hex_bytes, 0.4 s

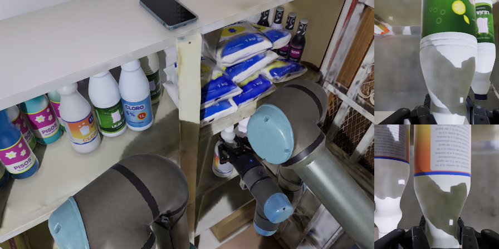R 133 843 708, -39 7 92, -92 -1 -39, 43. L -264 823 447, -53 17 83, -84 0 -54, 48. Camera 712, 0 74 67, 100 0 0

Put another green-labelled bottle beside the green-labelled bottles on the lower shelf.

8387CF892800800800F468198058B0800800800E4A
